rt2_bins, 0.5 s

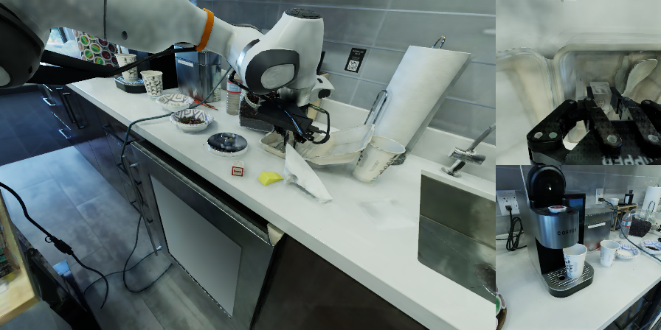R 739 -455 31, 35 2 -94, -6 100 0, 29. Camera 207 -676 326, 66 47 -58, 63 -77 10

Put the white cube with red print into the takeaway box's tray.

0 128 128 128 127 129 128 132
